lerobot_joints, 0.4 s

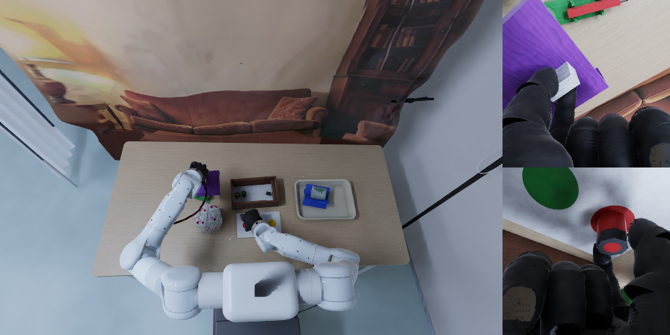R joints -69 -61 19 -102 -64 36 25, 359 32 26, -8 49 -87, -100 -4 7, 34, tips 5 -127 191, 5 -169 193, -5 -135 119, 4 -134 105, 26 -135 103. L joints 52 -42 -53 -101 51 2 -56, 526 230 203, -13 -27 -95, 99 3 -15, 11, tips 23 140 187, 22 163 182, -2 143 106, 14 142 90, 39 133 86. Camera -103 27 1410, 50 -2 -87, -4 -100 0
{"right_j1.pos": -68.6, "right_j2.pos": -61.0, "right_j3.pos": 18.5, "right_j4.pos": -102.3, "right_j5.pos": -63.8, "right_j6.pos": 35.5, "right_j7.pos": 25.3, "right_grip.pos": 37, "right_thumb_x.pos": 4.8, "right_thumb_y.pos": -127.3, "right_thumb_z.pos": 190.6, "right_index_x.pos": 4.7, "right_index_y.pos": -168.9, "right_index_z.pos": 193.1, "right_middle_x.pos": -5.5, "right_middle_y.pos": -135.5, "right_middle_z.pos": 118.8, "right_ring_x.pos": 4.1, "right_ring_y.pos": -134.5, "right_ring_z.pos": 104.9, "right_little_x.pos": 25.6, "right_little_y.pos": -135.2, "right_little_z.pos": 102.7, "left_j1.pos": 52.1, "left_j2.pos": -42.3, "left_j3.pos": -53.1, "left_j4.pos": -101.2, "left_j5.pos": 50.8, "left_j6.pos": 2.3, "left_j7.pos": -56.1, "left_grip.pos": 12, "left_thumb_x.pos": 22.9, "left_thumb_y.pos": 140.2, "left_thumb_z.pos": 186.9, "left_index_x.pos": 22.0, "left_index_y.pos": 163.3, "left_index_z.pos": 182.4, "left_middle_x.pos": -1.5, "left_middle_y.pos": 142.6, "left_middle_z.pos": 105.9, "left_ring_x.pos": 14.1, "left_ring_y.pos": 142.4, "left_ring_z.pos": 90.0, "left_little_x.pos": 39.4, "left_little_y.pos": 133.2, "left_little_z.pos": 85.9}

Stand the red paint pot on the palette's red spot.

{"right_j1.pos": -66.4, "right_j2.pos": -59.4, "right_j3.pos": 18.7, "right_j4.pos": -108.5, "right_j5.pos": -64.9, "right_j6.pos": 37.2, "right_j7.pos": 31.4, "right_grip.pos": 41, "right_thumb_x.pos": 5.2, "right_thumb_y.pos": -127.7, "right_thumb_z.pos": 190.4, "right_index_x.pos": 5.0, "right_index_y.pos": -168.4, "right_index_z.pos": 192.8, "right_middle_x.pos": -5.6, "right_middle_y.pos": -135.5, "right_middle_z.pos": 118.7, "right_ring_x.pos": 4.1, "right_ring_y.pos": -134.5, "right_ring_z.pos": 104.9, "right_little_x.pos": 25.6, "right_little_y.pos": -135.2, "right_little_z.pos": 102.7, "left_j1.pos": 52.1, "left_j2.pos": -42.3, "left_j3.pos": -53.1, "left_j4.pos": -101.2, "left_j5.pos": 50.8, "left_j6.pos": 2.3, "left_j7.pos": -56.1, "left_grip.pos": 0, "left_thumb_x.pos": 22.7, "left_thumb_y.pos": 140.2, "left_thumb_z.pos": 187.0, "left_index_x.pos": 21.9, "left_index_y.pos": 163.6, "left_index_z.pos": 182.6, "left_middle_x.pos": -1.6, "left_middle_y.pos": 142.6, "left_middle_z.pos": 105.8, "left_ring_x.pos": 14.1, "left_ring_y.pos": 142.4, "left_ring_z.pos": 90.0, "left_little_x.pos": 39.4, "left_little_y.pos": 133.2, "left_little_z.pos": 85.9}
